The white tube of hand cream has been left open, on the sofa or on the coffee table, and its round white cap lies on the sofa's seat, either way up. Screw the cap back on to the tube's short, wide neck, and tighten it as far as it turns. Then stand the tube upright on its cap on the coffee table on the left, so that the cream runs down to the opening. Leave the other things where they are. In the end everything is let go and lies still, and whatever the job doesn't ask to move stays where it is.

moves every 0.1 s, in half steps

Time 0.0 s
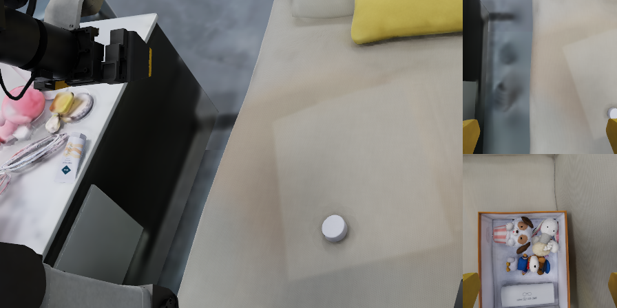C547 R545597339515588545595499470094 L411598378513588546596500473094

R475514502496496499495 L477516508504500499500
R451526505492492501495 L455530518506500498500
R432534507492490501492 L438540522509502497494
R431528503493494498494 L440536521513508495494
R436524504495498498500 L447532519515512495500
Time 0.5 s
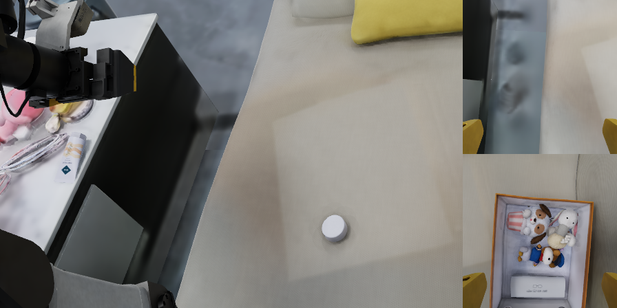C547 R533604341509592539598499481084 L399607383512587548597499478089

R438526505495498498495 L449530518516514497500
R439528507492500496495 L448532521516514497500
R434530506492500496500 L447532523515514495500
R457518505 L467522516511512496500
R460522506497504497494 L467528520511512494493
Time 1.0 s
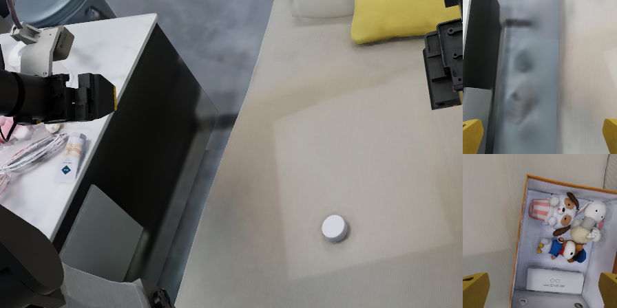C547 R519611342507594533599497488078 L387614387514583554597500475087

R452526508495502498494 L458532525513512493493
R436534510491496499500 L444542528513510493500
R457526511 L464532519509510495500
R455528512495502498495 L466530518511510494500
R447530512495500498495 L456530526513510495500
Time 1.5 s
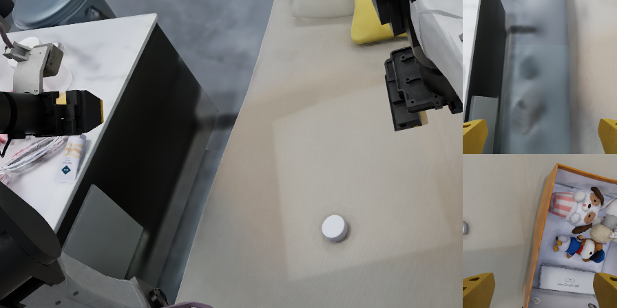C547 R508617343505596528600497495071 L376622391516580558597500474082

R434538513491496499500 L442542529513508493500
R455530510493500498500 L462534520508508493500
R455530510493500498494 L464530519511508494493
R446530510493498498494 L456528524515508495493
R433538513491496499500 L442540527515508495500
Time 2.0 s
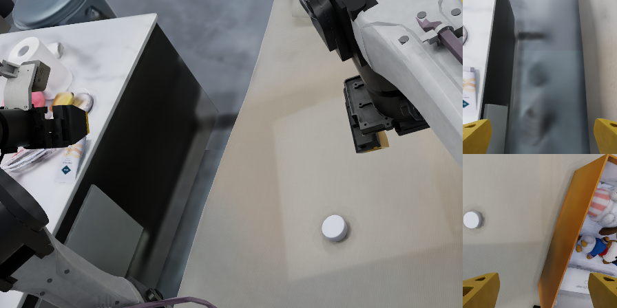C547 R496624344503598521600496502064 L364630396517576562596500473076

R451530511 L462534518510508492500
R451528511496500499495 L462530520513508493500
R443528512494498500495 L454526527515508495500
R428538513491494499500 L440536530515508495500
R445524513 L456522524513506495500
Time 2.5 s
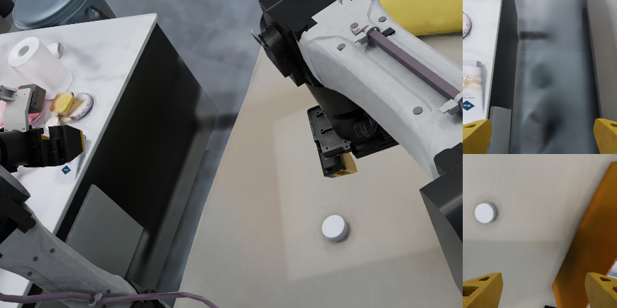C547 R484632344504599512600495508060 L354641399522575563596496472076

R442518516499498504494 L449508531519506500493
R435518519498496507494 L441502538522508501493
R420528520496492506500 L429516540521506499500
R436518518498496505500 L449512529516506498500
R438522518498496507500 L451512528519506500500
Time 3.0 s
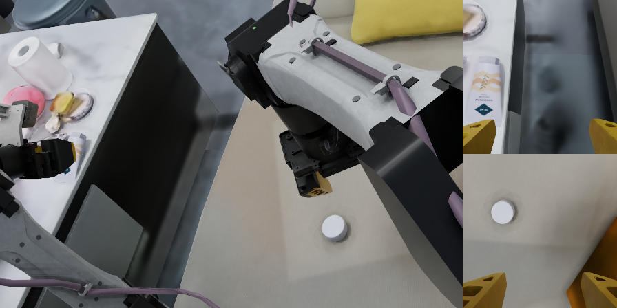C547 R474640345505600506599494514054 L344649403524571567596496471069

R437528520496496508500 L442510535522506501500
R430538518494494508500 L434518536521506499500
R441530514496494508500 L448518527516506498500
R452524513498496507500 L460512525517506500500
R458518513501496508500 L464504525518506502500
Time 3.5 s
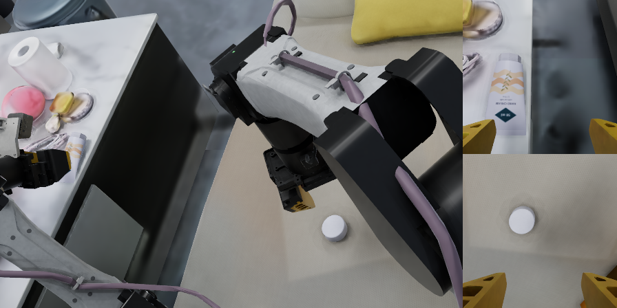C547 R466648347504600501598496519054 L335656407525567570595496469069

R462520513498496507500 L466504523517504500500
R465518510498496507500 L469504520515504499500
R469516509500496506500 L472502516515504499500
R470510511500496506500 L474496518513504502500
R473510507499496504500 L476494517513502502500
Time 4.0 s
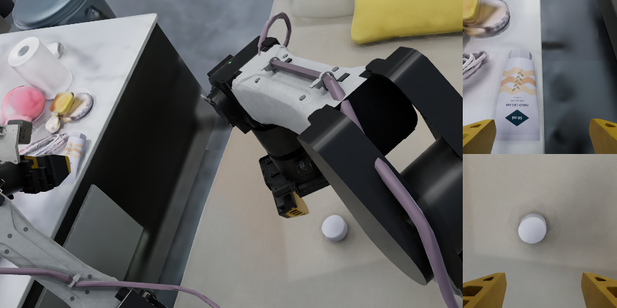C547 R463653347503600499598497521054 L331660409526564572595496469069

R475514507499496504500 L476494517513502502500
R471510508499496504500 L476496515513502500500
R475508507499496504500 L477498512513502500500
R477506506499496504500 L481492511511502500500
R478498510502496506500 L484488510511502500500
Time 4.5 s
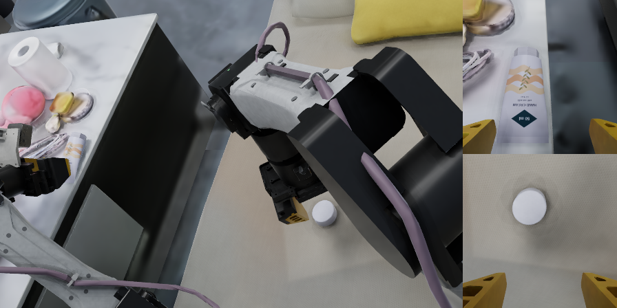C547 R462656347503600497598497521054 L330662409526563573595497469069

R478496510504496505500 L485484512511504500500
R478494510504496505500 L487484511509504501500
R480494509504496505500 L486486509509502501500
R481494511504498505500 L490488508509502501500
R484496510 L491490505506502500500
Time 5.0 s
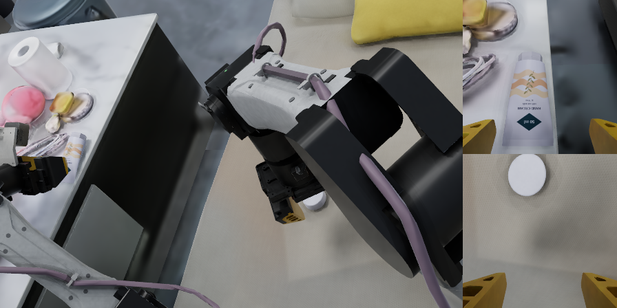C547 R461655348502600498597498522054 L328661410527561574595498468069

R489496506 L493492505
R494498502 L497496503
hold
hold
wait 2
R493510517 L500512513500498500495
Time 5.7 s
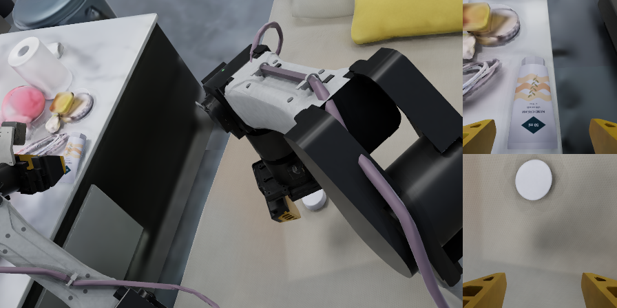C547 R459655349501600499597499523054 L327660411527560576594499467068

R487520534 L499522526500498500495
R481534549 L503536539
R485540554 L505542545
R492528539 L511530538
R499528532 L512526534
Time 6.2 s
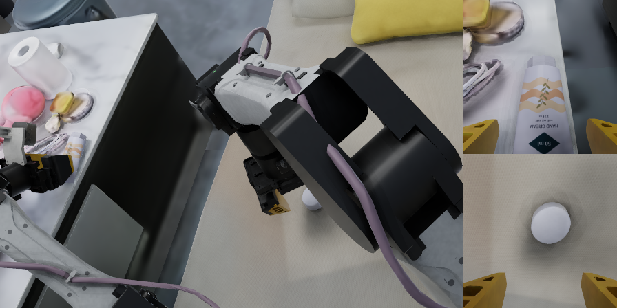C547 R454662356501600498597499524054 L327667417527559576594499467064

R502526531 L507522532
R501530534 L505524532
R506528523 L509522526
R508524516 L510520522
R511520513 L507514521
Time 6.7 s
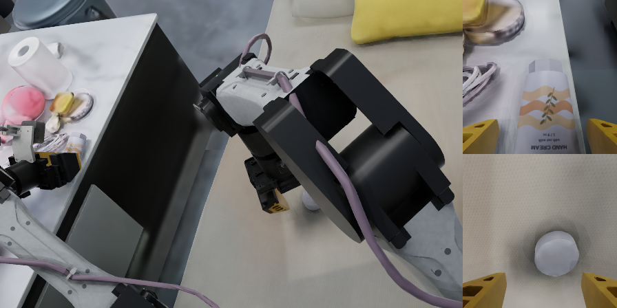C547 R452667361501600499597499524054 L327671420527559576595499467064

R512518511 L507512521
R513520508 L507514519
R515522505 L509514518
R516526503 L509514518
R517524500 L508512516
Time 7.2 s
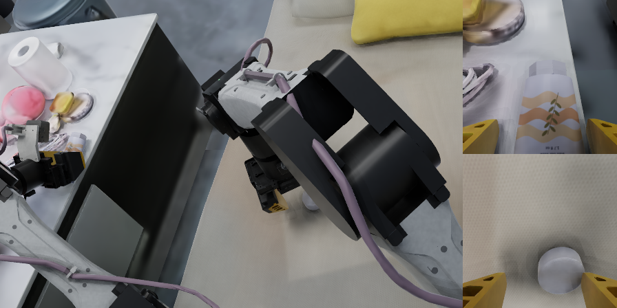C547 R451670362500600500597500524054 L328673422527559576595499468064

R518518498 L507508514
R522516496495502498500 L504504511
R522516496495502498500 L504502511
R521516495494502496500 L504502511
R521516495494502496500 L506502511
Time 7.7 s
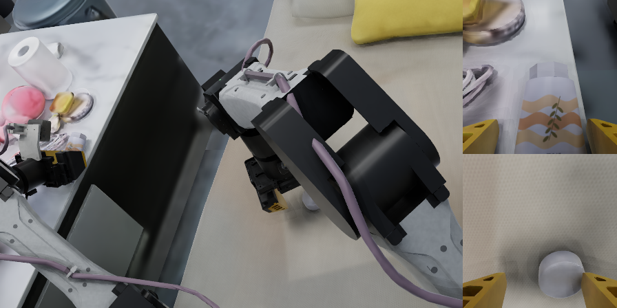C547 R451670363499600501597501525054 L328674423526559576595499468064

R521516495494502496500 L505502509
R521514495494502496500 L503502503
R519514493496502495500
R519514493496502495500
R519514493495502493500
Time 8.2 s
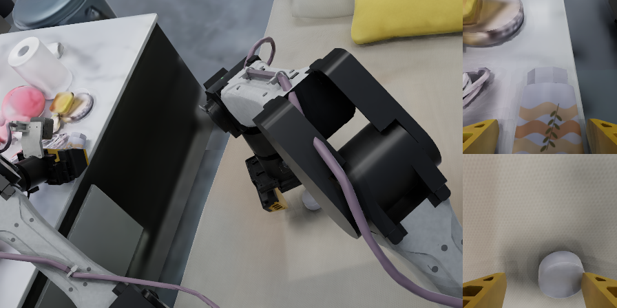C547 R451670363498600500597502524054 L329674424526560576595499468064

R519514493495502493500
R520502495495502493506
R520490497495502493506
R523492500498502494500
R522496507
R512500509
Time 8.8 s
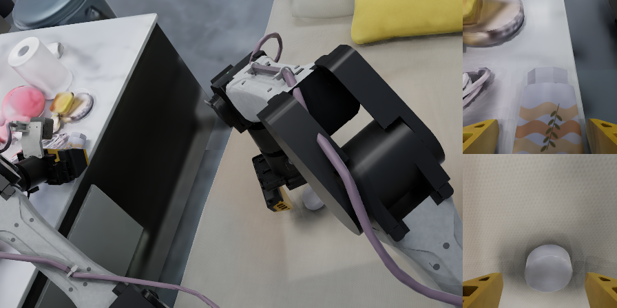C547 R454670362499600497597502523060 L329674424526560576595499468064

R506506504
R504508501
R508512497
R506514498
R508512497
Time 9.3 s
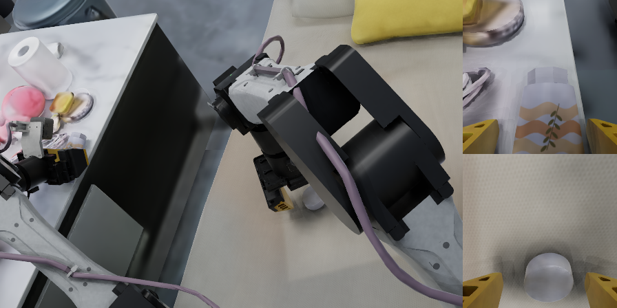C547 R453672363498600498597502523060 L329674424526560576595499468064

R508508497
R506504498
R506502500
R506502498
R506502500
R504500501
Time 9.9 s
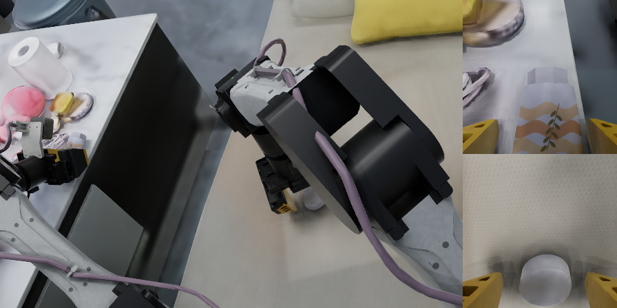C547 R454672363500600498597501523060 L329674424526560576595499468064

hold
hold
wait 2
R497500499
R497502499
hold
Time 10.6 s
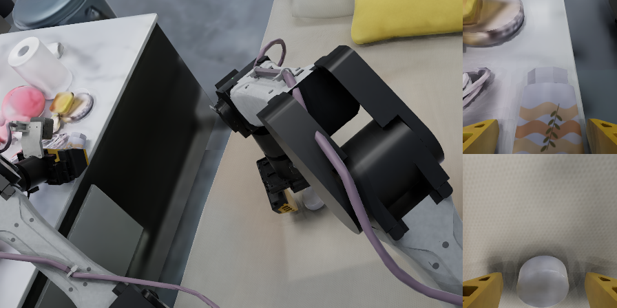C547 R454673363500600498597500523060 L329674424526560576595499468064

hold
R500500500500500500460 L500500500500500500460
R500500500500500500460 L500500500500500500460
R500500500500500500462 L500500500500500500460
R500500500500500500464 L500500500500500500460
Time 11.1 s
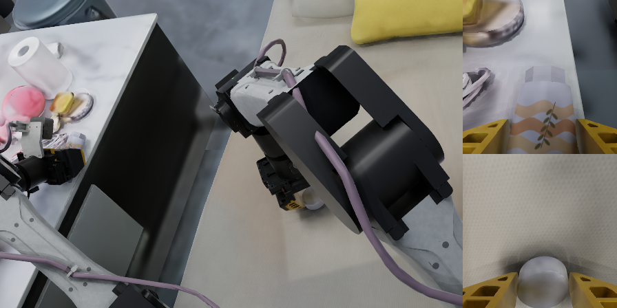C547 R454673363500600498597500523036 L329674424526560576595499468048

R500500500500500500464 L500500500500500500460
R500500500500500500464
R500476500502498499490 L500480500
R500450500504496499490 L502458499502504499490
R499436504517486500490 L509430501508512504490
R492422520532476506490 L514398504516522509490
R490426520530478506490 L504400511520518514490
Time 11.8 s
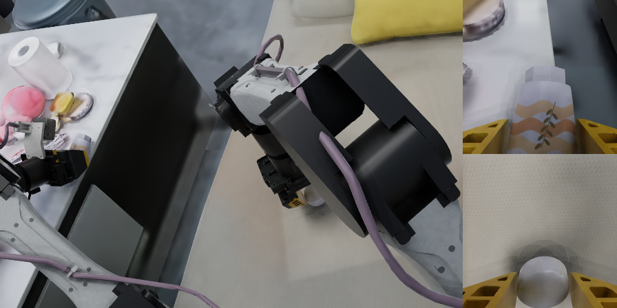C547 R456669363502600503596497528036 L333673422533561572593493464048

R493430511529476503490 L513382519528522520490
R496440508530472500490 L533376516530526519490
R499448504525474500490 L534388511527524516490
R501440508530472500490 L554404509527528516490
R502436512532470501490 L577426502524530513490
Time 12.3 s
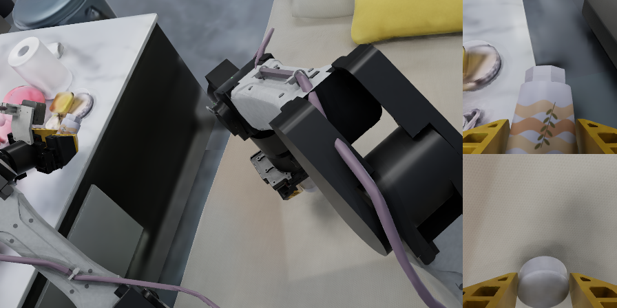C547 R456663365500598519591492542036 L338660423537554575588506452048

R503442508528474501490 L574444499520526510490
R503440509530472500490 L576444499522528509490
R505440513532470499490 L578438498526528512490
R505446509527474499490 L567440498523524511490
R507444513527472499490 L574438499526526512490
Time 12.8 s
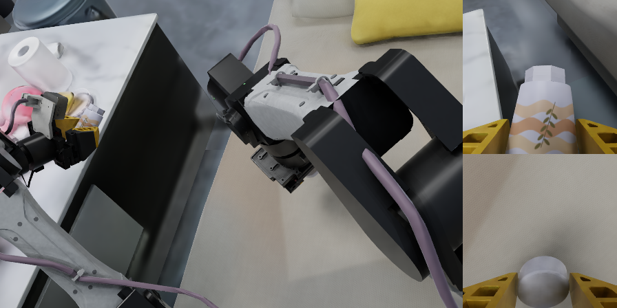C547 R458656367495594535583484554036 L353656421548550572579512440048

R510444516529470498490 L578438500526528512490
R511448513527474499490 L567446498522524509490
R514446516529474498490 L573444497525526510490
R518448521532472499490 L579444495525528510490
R519452519525476498490 L569448497522526509490
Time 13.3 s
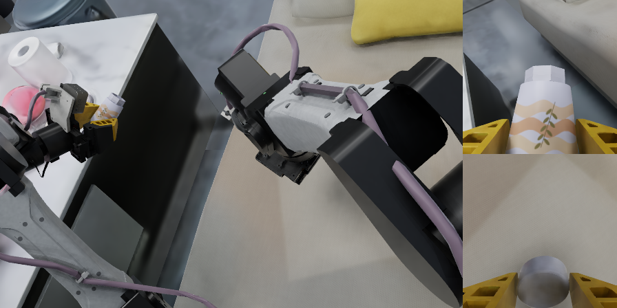C547 R459651371488586549573474564036 L367652421557545569568522430048

R521452518525474498490 L573444497525526510490
R518452521530472500490 L578448492525528510490
R514456516526474501490 L569450492522524509490
R513456512525472500490 L575448495524526508490
R510456516526468501490 L580448493524526508490
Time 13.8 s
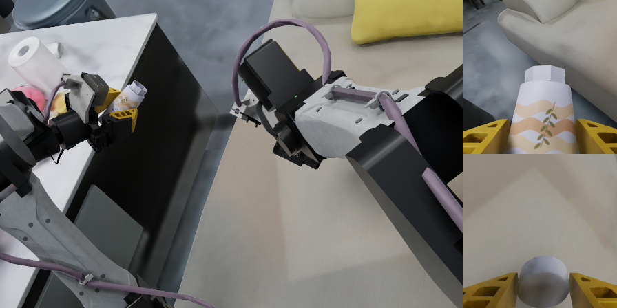C547 R463647376482577561563461567036 L381648420565542563555531423048

R508458512522470503490 L569452492522524507490
R508456512524468502490 L574450493524526507490
R505456513529466503490 L576450492524526508490
R503458509524470502490 L569456491522524507490
R505458509524468502490 L573452491524526507490
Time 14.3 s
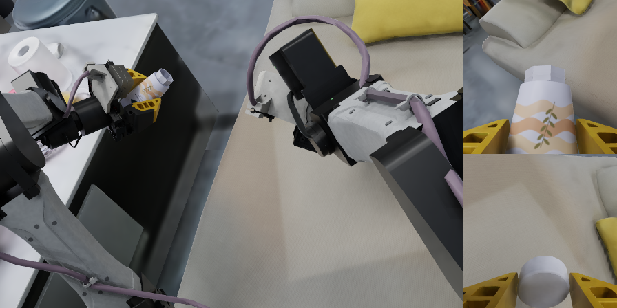C547 R467644380473567569552450569036 L395644419573539556541541418048

R505454513527464503490 L577452490524526508490
R504456511525468504490 L568456489521522505490
R503456508526466501490 L573454489524524507490
R501454508529462503490 L576454488524526507490
R500456506525466504490 L568458489521524505490
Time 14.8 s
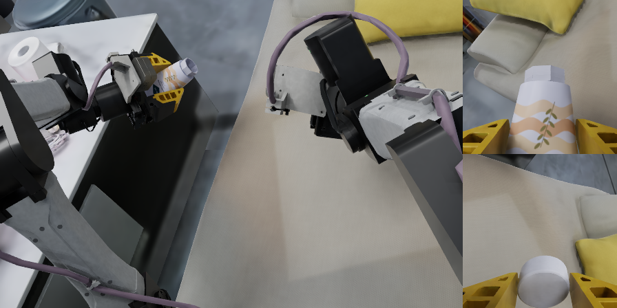C547 R471640385462556574541439568036 L410641417580538547526550417048

R501454508527466503490 L573456489523524505490
R499454509529462503490 L574456489523526505490
R498460505524466502490 L566458487521522505490
R498468505524464502490 L572454487521524505490
R498470507526462501490 L574452489524526507490
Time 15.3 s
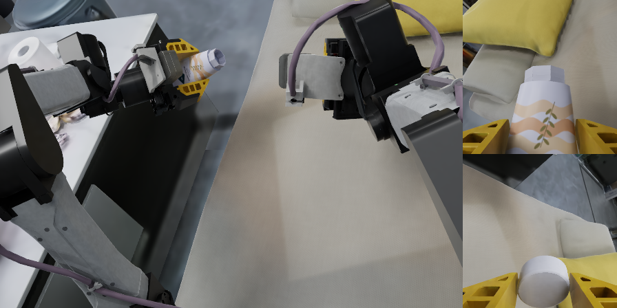C547 R474634389450542576530427561036 L424638416585537538511558419048

R499480504522466501490 L564454490521522505490
R499484504522464501490 L568448493524522507490
R496476508526462501490 L571442498525524506490
R498478505522466501490 L564442501525522506490
R498470507524464502490 L566442500526522508490
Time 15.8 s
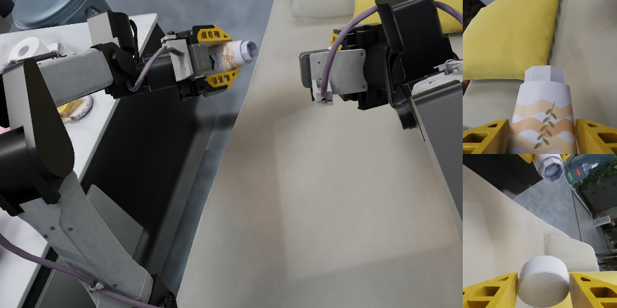C547 R477633392439534572520419555036 L438636413589537526496564423048

R499456515530462502490 L570446499526522508490
R499452515529466503490 L562450501524520507490
R497448516530466502490 L564452501524520507490
R496446514530464502490 L558458503522520507490
R500448517530466502490 L560462502521520505490
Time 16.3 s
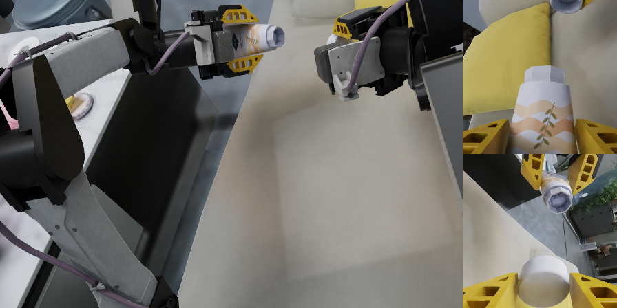C547 R480630396428524565512412545036 L452629411591538517483572433048

R499456509524474502490 L542472506517514505490
R496458506522476503490 L534484505510506503490
R496460506520478502490 L530486506505502502490
R501460508518478502490 L530484506
R501462508518480502490 L527484505
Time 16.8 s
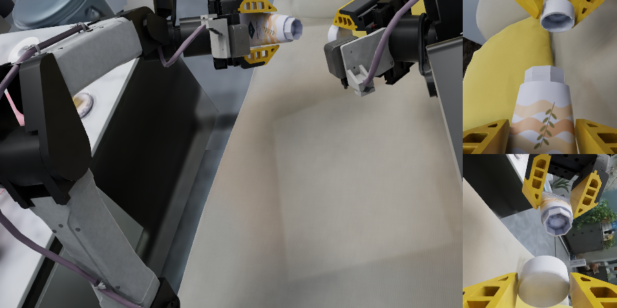C547 R480628397422518560508408538036 L459628411591538514478575438048

R500462506516482503490 L524484507
R498464505516484503490 L522484507
R500464506515486501490 L521484505
R502466506513486502490 L521484505
R502466506513486502490 L518482504
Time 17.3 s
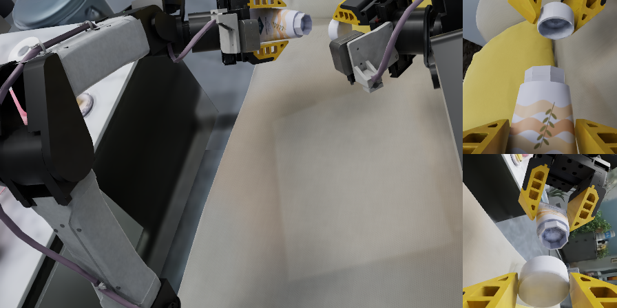C547 R481627398419515556506406533036 L462627411591538513478575438048

R499470504510488503490 L514484504
R499472503509490501490 L508484506
R499472503507492502490 L505484507
R499470504507492502490 L504484505
R501478502505494502490 L504484505
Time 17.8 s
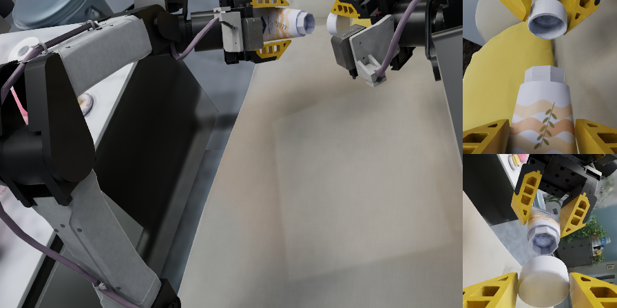C547 R481624399417512554505405530036 L463627411591539514478574437048

R500490500 L504484505
L504484505
L504484505
L503486503
L501490502
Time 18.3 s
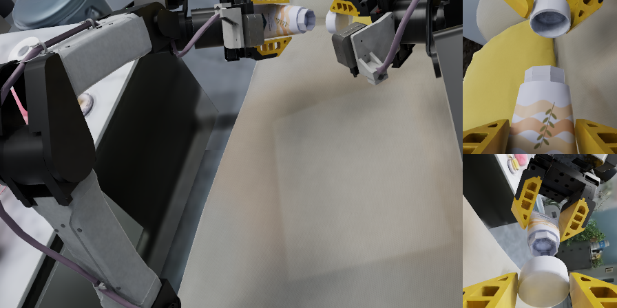C547 R481623399416511553505405529036 L464626411591539514478574437048

L501492502
L501492502
L500494500
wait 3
L508498493503504501490
R498500501 L515498488503506501490
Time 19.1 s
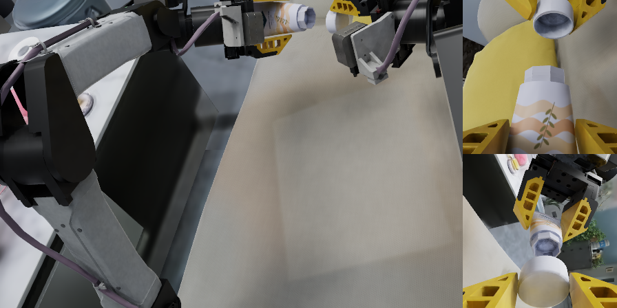C547 R481623399416511553506405530036 L464625411591538514478575438048

R498500501502502499490 L521498486503506501490
L513500489
L509500490500504500490
R498504501 L509500490500504500490
R497504499499504498490 L513500489
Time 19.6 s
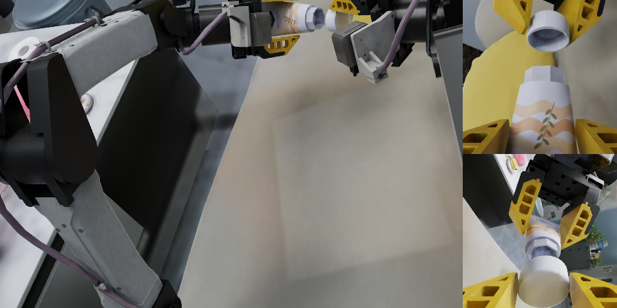C547 R481622399416511553506404529036 L468625410592539511476575438048

R497504499 L511498490502504499490
R499504498 L507500491
R499504496 L506500494500504500490
R499502496 L504500492
R498502494 L502500495
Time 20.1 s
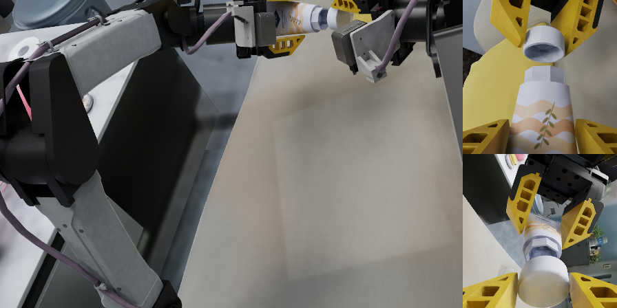C547 R482623400417511555506404529036 L469625409592539510475575439048

R498502494
R498500494
R499498496 L501502496
R499496496 L501502496
R499494498 L501502496
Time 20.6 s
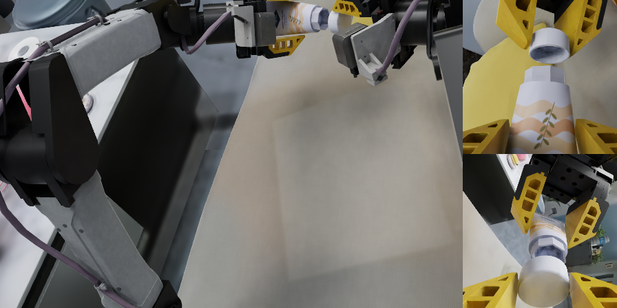C547 R482624399417512555506405530036 L469625408592539510475575439048

R497494499
R497492499
R499492498
R497494499
R497496499
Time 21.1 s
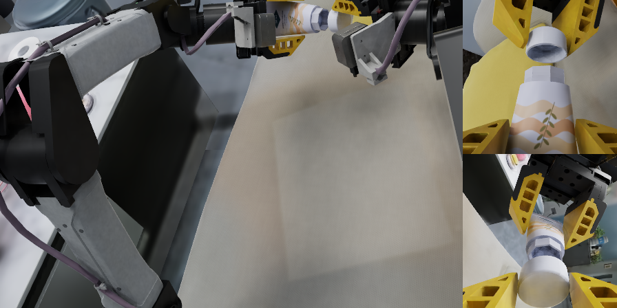C547 R482623399417512555506404529036 L469625408592539509474575440048

hold
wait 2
R497500497501498502490 L503502497
R496498495501496502490 L507502495
R496500495 L510502492500502500490
R496500495 L510502492
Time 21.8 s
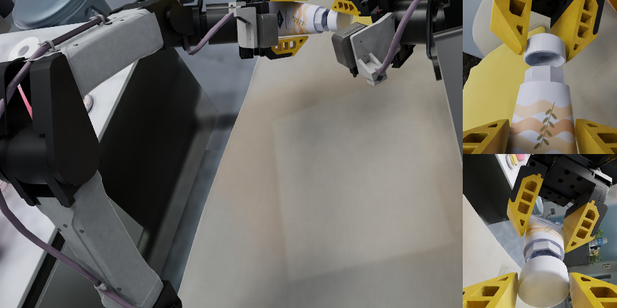C547 R481623399417511555506404528036 L471625407592538508474575440048

R496500495 L508502493500502500490
R496500495 L508502493
R496500495 L508502493500502500490
R496500495 L510502492
R496500495 L510502492500502500490
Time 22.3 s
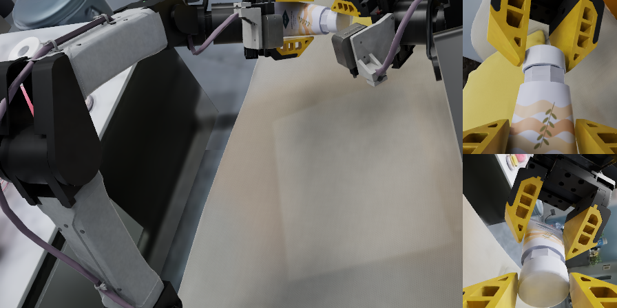C547 R481623399417511554506404528036 L473625406592538506472575441048

L510502492
L510502492500502500490
L508502493
L511502490500502500490
L515502488
L513502489
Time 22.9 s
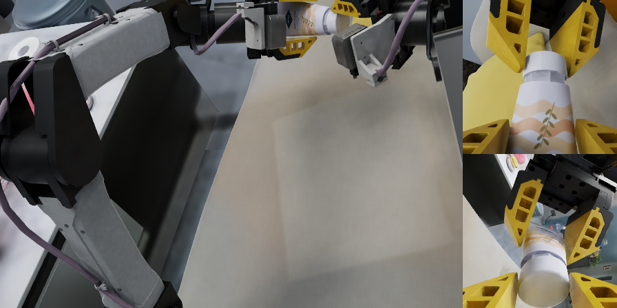C547 R481623399417511554506404529036 L474625405592538505472576441048

L513504489
L511504488
L511504488
L511504488
L512504487
L511504488
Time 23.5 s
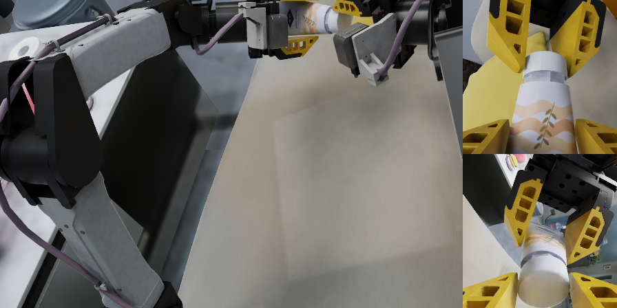C547 R482623399417511554506404529036 L474625405592538506472576442048

R496500499 L509504488
R496500499481500511490 L507504489
R496500499464502523490 L507504489496506501490
R494500500450504533490 L507504489498506501490
R494500500441506538490 L507502491
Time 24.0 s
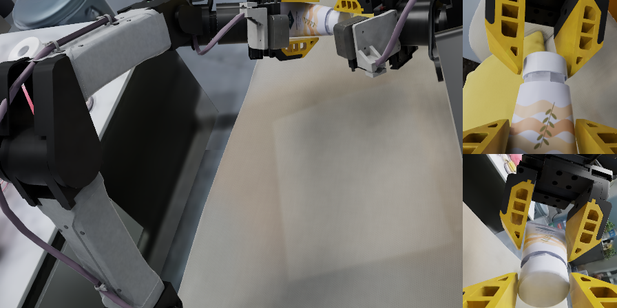C547 R482624398417511554516412544036 L474625405592539506472575440048

R494498502439506538490 L507500491
R494498502437506539490 L507500491
R494496502437506539490 L508500493
R494496502436506540490 L508500493
R492496503436506542490 L508498493
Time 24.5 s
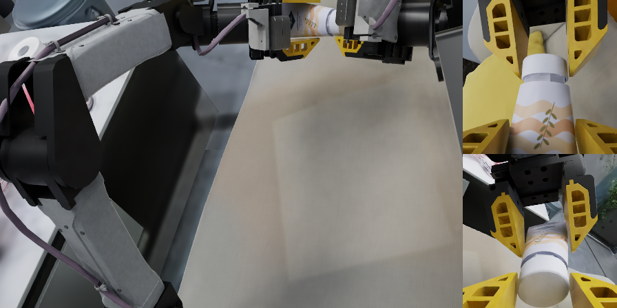C547 R482624398417512554538441571036 L475625405592540506471575441048

R492494503436506542490 L506498494
R491494505438506541490 L502498495
R491494505437508539490 L503498497
R492494507437508539490
R492494507437508539490
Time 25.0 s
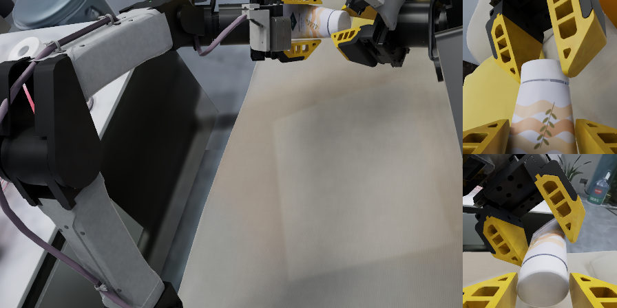C547 R481624398416512553551483584036 L475626404592540505470575441048

R490494508438508541490
R491494510438508541490
R500500500500500500490
R500500500500500500490 L503500501508504497490
L503500501509504497490
